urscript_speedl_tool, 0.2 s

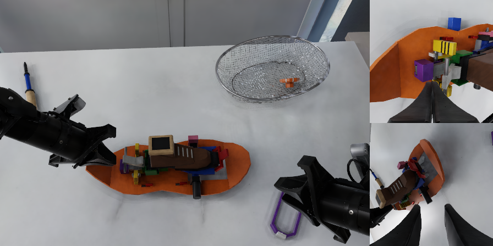R 174 490 192, -54 67 51, 49 74 -45, 26. L -152 548 282, 58 81 6, 81 -58 6, 0. Camera 643, 0 83 56, 100 0 0

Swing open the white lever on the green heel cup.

speedl(in_tool([0.000, 0.000, 0.000, 0.00, 0.00, 0.00]), a=5) # right
rq_move(187) # right
speedl(in_tool([-0.001, 0.001, 0.002, 0.00, 0.00, 0.00]), a=5) # left
rq_move(255) # left
